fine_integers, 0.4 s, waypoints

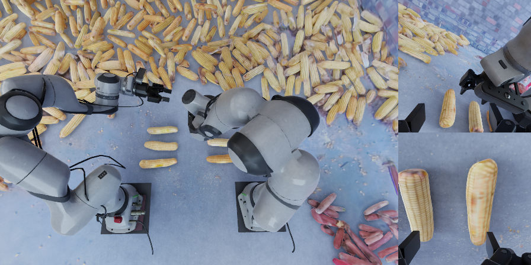R 385 -144 125, 1 -39 -92, 100 0 1, 80. L 499 98 249, -14 -97 -21, -87 2 50, 78. Camera -9 -48 1165, 32 0 -95, -1 -100 0
38528,-14420,12534,20026,19956,-3977,7976,49872,9834,24924,15177,-10187,6355,7753

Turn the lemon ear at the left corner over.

42510,-12399,13682,19501,20527,-3933,7933,49685,9877,24927,15210,-10233,6317,7807
